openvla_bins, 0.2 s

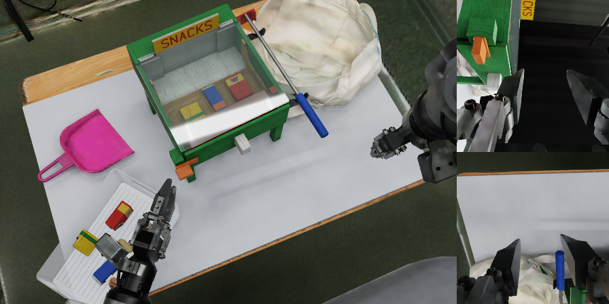R 261 -6 802, -8 23 97, -89 43 -18, 41. L -97 62 801, 30 -90 31, -7 -35 -93, 43. Camera 979, 0 -39 -92

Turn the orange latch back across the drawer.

done
